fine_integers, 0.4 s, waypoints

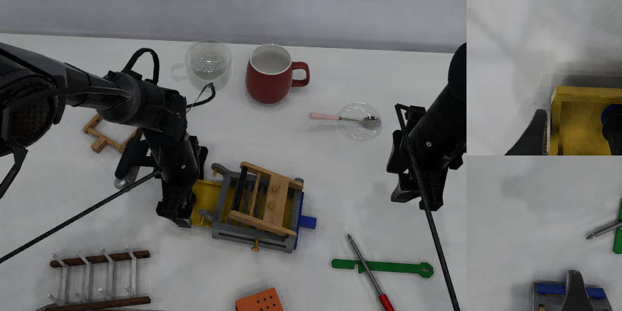R 318 -233 155, 0 10 -99, -100 3 0, 40. L 346 75 21, -8 -13 -99, 99 -13 -7, 84. Camera 8 -16 694, 54 3 -84, 5 -100 0
31752,-23292,15496,-21332,22044,1167,3991,34567,7527,2066,23150,20461,-2294,8407

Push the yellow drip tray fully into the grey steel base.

31761,-23276,15468,-21317,22044,1170,4042,34832,7521,2836,22788,19978,-1913,4311
